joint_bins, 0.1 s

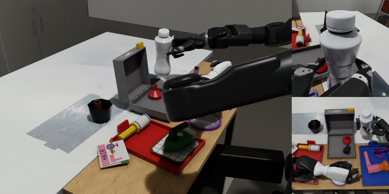R joints -50 -40 47 3 37 24 -16, 576 -105 164, 43 84 -34, 90 -42 11, 51, tips 22 58 204, 18 129 203, 3 68 134, -20 76 137, -43 84 138. L joints -65 42 -90 -10 105 8 30, 353 -26 117, 51 -69 -51, -73 -66 17, 57, tips 5 77 186, 9 153 181, 20 97 133, 42 104 129, 65 111 125. Camera 57 906 578, 45 -76 -48, -86 -51 1

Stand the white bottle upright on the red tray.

129 128 129 120 128 128 127 109 128 128 128 128 128 128 128 128 128 128 128 128 128 128 128 137 132 133 126 121 132 131 179 128 128 128 128 128 128 128 128 128 128 128 128 128 128 128
